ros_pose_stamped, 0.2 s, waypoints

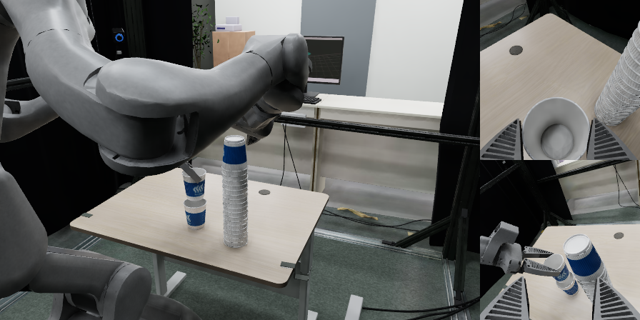R 370 -322 397, 60 60 -53, 43 -80 -42, 81. L 512 -108 196, 44 -43 -79, -70 -71 0, 81. Camera -447 -720 682, 84 39 -36, 42 -91 -1
right_pose: {position: {x: 0.3701, y: -0.3224, z: 0.3972}, orientation: {x: -0.867, y: -0.119, z: -0.384, w: 0.295}}
right_gripper: {position: 0.0812}
left_pose: {position: {x: 0.5123, y: -0.1084, z: 0.1962}, orientation: {x: 0.875, y: -0.357, z: 0.302, w: 0.125}}
left_gripper: {position: 0.0815}

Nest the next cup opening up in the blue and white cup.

right_pose: {position: {x: 0.3701, y: -0.3225, z: 0.3972}, orientation: {x: -0.867, y: -0.119, z: -0.384, w: 0.295}}
right_gripper: {position: 0.0828}
left_pose: {position: {x: 0.5112, y: -0.1069, z: 0.1684}, orientation: {x: 0.876, y: -0.357, z: 0.300, w: 0.124}}
left_gripper: {position: 0.0802}
